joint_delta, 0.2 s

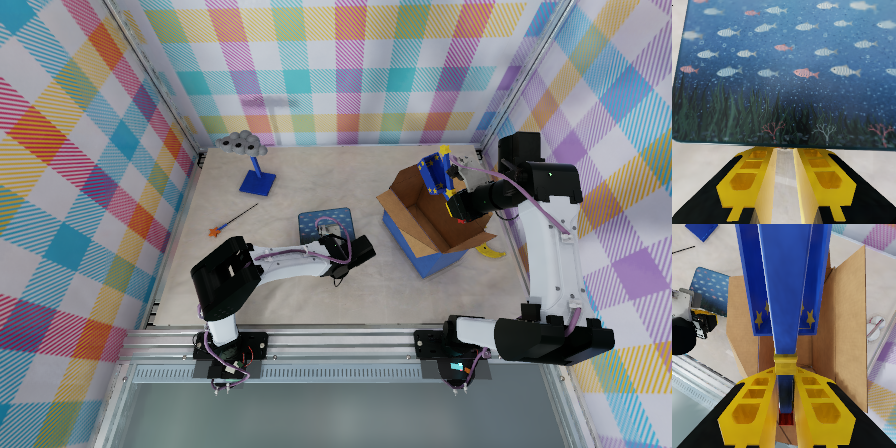R joints -4 76 92 -82 -18 -28, 272 -278 283, 41 27 -87, 47 -88 -6, 12. L joints -61 107 68 -41 -34 -67, 254 31 48, 56 14 -81, 17 -98 -5, 16. Camera -109 0 850, 51 1 -86, 0 -100 -2

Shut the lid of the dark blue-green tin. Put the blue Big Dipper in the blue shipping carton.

R494485506538500504488 L500502502510504482484
